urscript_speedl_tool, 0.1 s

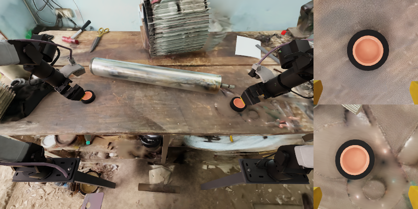R 395 474 346, -11 96 25, 93 1 37, 94. L -360 478 386, 16 97 20, 80 -1 -60, 94. Camera 565, -1 84 55, 100 1 0

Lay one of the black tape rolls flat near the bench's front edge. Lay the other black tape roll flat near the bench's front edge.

speedl(in_tool([-0.010, -0.009, 0.026, 0.02, -0.02, -0.06]), a=5) # right
rq_move(0) # right
speedl(in_tool([0.002, -0.002, 0.034, 0.00, -0.02, 0.07]), a=5) # left
rq_move(0) # left
